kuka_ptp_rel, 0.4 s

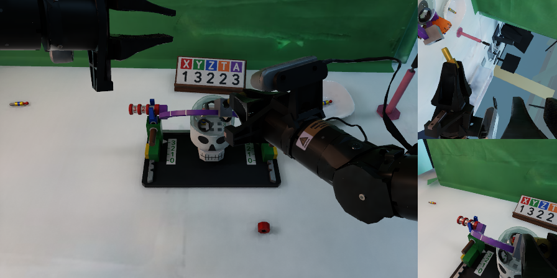R joints 36 94 -48 7 -29 -1, 395 -24 201, 82 52 -25, 52 -85 -8, 16. L joints -6 89 -71 -81 55 -15, 387 86 323, 46 -85 -26, 43 -5 90, 21. Camera 17 30 537, 67 -1 -75, 1 -100 3

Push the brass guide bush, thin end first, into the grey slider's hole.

R: PTP_REL {A1 -0.34, A2 0.88, A3 -0.03, A4 -1.40, A5 -0.70, A6 1.07}
R: GRIP(0.0)
L: GRIP(21.1)
